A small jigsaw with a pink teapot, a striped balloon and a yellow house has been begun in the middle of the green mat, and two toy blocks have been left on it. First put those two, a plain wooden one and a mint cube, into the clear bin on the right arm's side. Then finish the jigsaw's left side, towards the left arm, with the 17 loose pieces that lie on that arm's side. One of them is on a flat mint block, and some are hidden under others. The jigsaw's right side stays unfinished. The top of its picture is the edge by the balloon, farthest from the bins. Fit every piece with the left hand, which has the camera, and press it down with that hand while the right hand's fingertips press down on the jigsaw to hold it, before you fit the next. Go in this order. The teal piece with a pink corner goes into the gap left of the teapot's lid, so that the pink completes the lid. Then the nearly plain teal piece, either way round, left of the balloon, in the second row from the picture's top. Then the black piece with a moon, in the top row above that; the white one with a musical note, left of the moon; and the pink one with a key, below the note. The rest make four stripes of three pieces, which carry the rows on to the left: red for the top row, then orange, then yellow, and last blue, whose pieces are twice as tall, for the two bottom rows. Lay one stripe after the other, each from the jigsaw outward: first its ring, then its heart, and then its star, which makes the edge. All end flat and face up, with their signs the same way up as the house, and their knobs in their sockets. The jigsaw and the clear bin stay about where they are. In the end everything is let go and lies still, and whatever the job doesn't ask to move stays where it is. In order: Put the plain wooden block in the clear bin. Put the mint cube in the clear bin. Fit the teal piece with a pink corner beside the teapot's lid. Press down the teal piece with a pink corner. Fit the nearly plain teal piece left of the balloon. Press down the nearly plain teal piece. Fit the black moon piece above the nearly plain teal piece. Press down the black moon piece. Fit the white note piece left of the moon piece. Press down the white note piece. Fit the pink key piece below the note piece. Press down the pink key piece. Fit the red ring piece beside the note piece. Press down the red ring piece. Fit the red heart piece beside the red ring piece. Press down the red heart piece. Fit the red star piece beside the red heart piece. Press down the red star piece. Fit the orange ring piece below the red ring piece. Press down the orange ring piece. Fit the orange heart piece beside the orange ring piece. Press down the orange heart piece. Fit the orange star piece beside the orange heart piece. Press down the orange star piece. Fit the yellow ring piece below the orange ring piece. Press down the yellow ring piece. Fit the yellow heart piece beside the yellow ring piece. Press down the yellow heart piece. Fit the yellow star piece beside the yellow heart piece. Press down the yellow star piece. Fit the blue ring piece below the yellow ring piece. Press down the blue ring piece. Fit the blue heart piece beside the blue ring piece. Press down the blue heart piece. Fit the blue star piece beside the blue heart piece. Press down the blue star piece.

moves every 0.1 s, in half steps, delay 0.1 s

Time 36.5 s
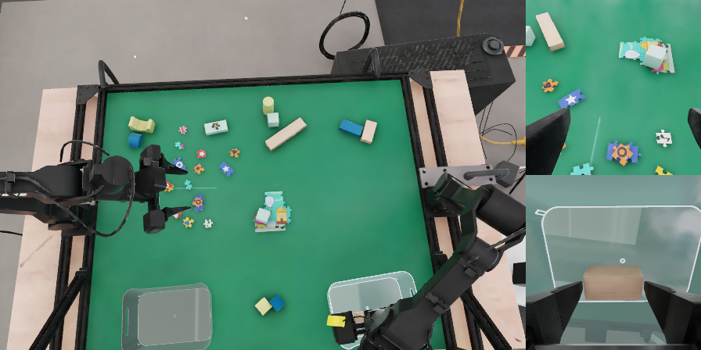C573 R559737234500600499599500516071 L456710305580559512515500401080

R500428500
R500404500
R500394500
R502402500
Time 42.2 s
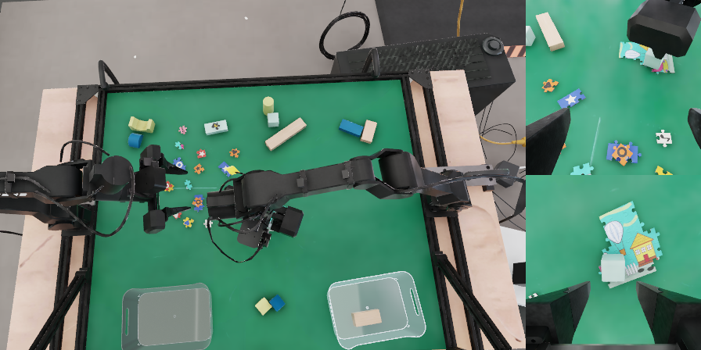C573 R498731293500600500594500466052 L456710305580559512515500401080

R502538500
R498508500
hold
hold
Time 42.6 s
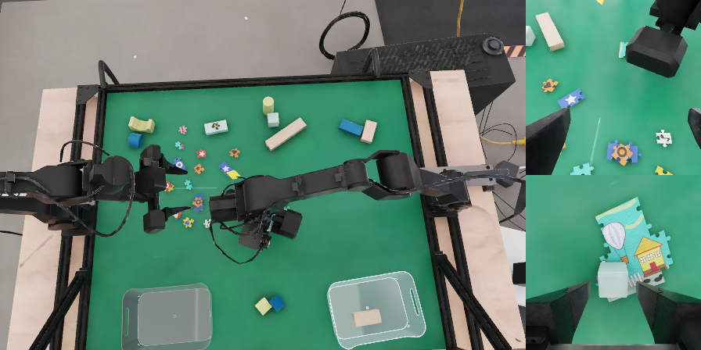C573 R498739293500600500594500466052 L456710305580559512515500401080

hold
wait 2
R500500500498500500467
R500500500500500500467
R500500500500500500479
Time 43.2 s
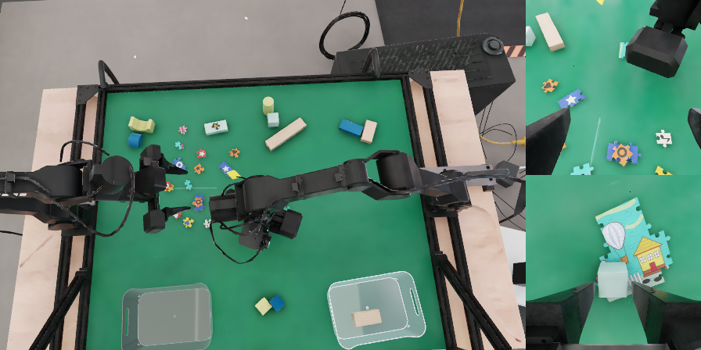C573 R498739293500600500594500466035 L456710305580559512515500401080

R500500502500500500491
R500500500500498500491
R502502500500500500491
R500484500
R500470498
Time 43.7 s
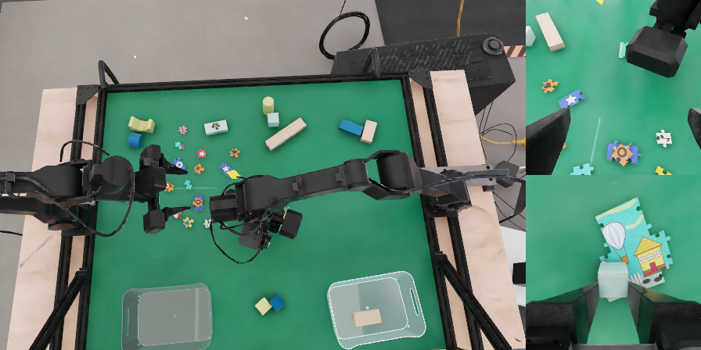C573 R498739293500600499594500466029 L456710305580559512515500401080

R500474500
R500490500
hold
hold
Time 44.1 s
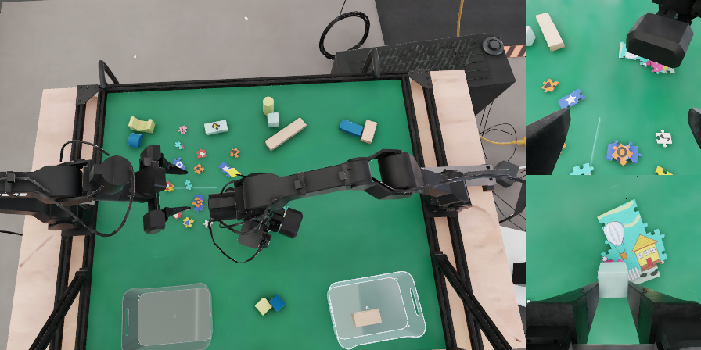C573 R498735293500600499594500466029 L456710305580559512515500401080

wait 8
R505494488500496500490
R522480455500490500490
R551460413500482500490
R579444380500476500490
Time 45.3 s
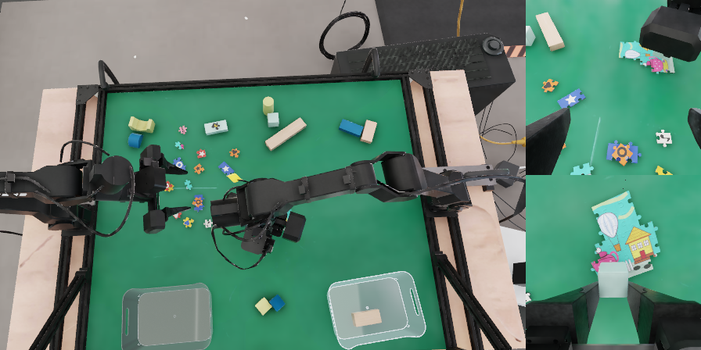C573 R500732287500600499595500470029 L456710305580559512515500401080

R607434366500470500490
R633432367500466500490
R649434380500464500490
R656440402498466500490
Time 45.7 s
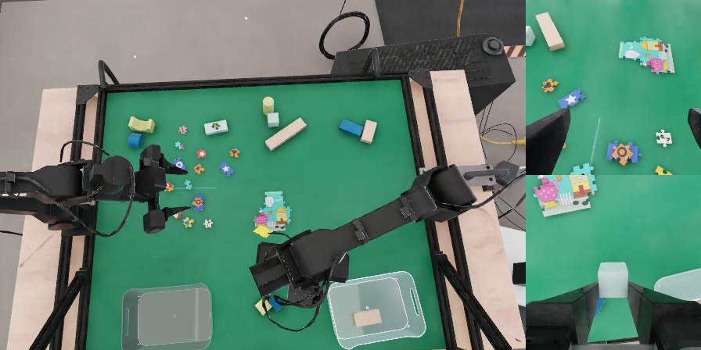C573 R523719261499600499600501491029 L456710305580559512515500401080

R650452430500468500490
R633462453500472498490
R602472471500478500490
R561484487500488500490
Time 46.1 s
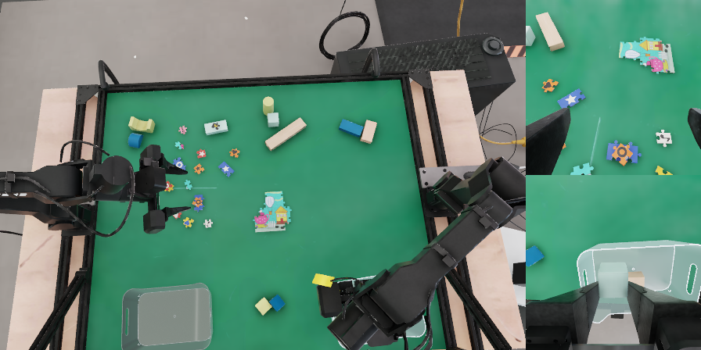C573 R551709248500600499599500513029 L456710305580559512515500401080

R524494497
R504500502
R500500502
hold
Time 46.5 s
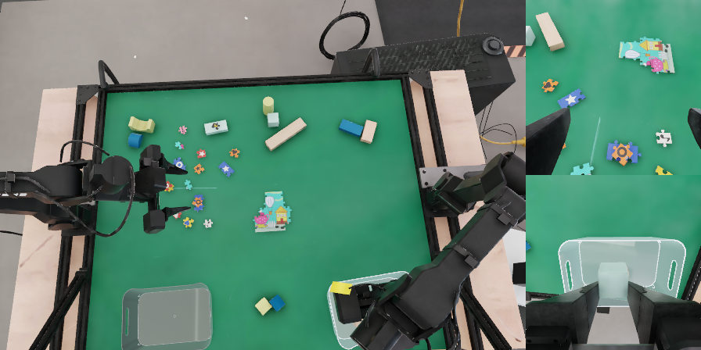C573 R556708247500600499599500516029 L456710305580559512515500401080

hold
R498514498
R494548494
R492590492
R494618494
R502622502
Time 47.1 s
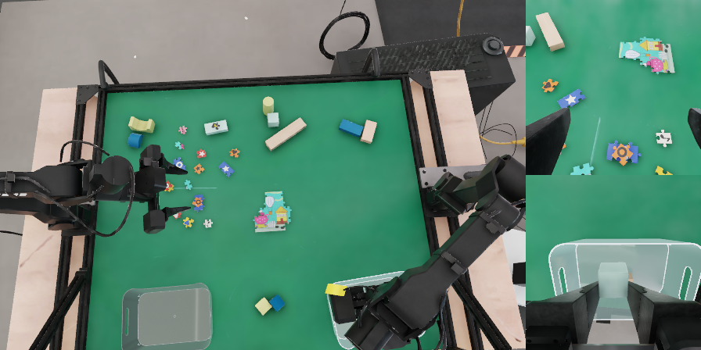C573 R555720246500600499599500516029 L456710305580559512515500401080

R508606508
R508568506
R504528502
R500506500
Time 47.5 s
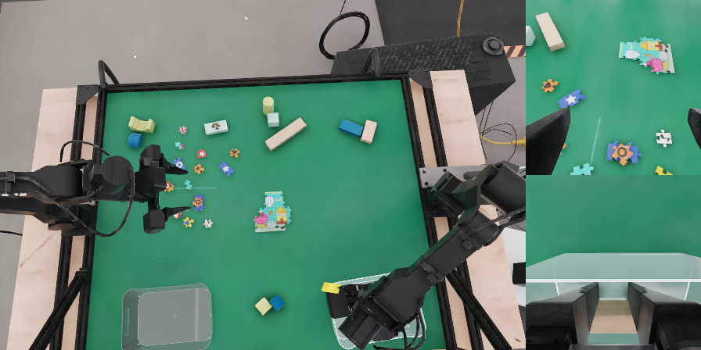C573 R556737247500600499599500516029 L456710305580559512515500401080

hold
hold
hold
R500500498500500500514
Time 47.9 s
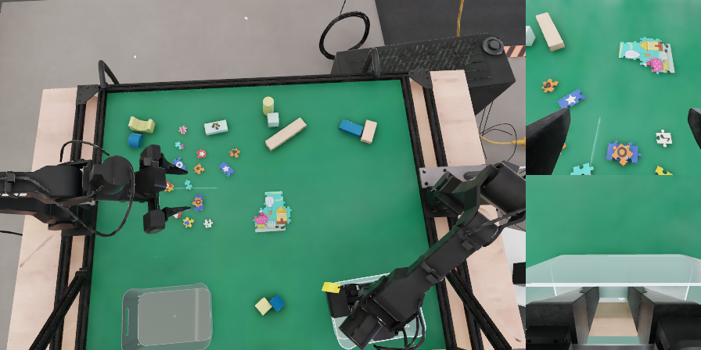C573 R557738247500600499599500516029 L456710305580559512515500401080

R500500500500500500512
R500498498500500500509
hold
hold
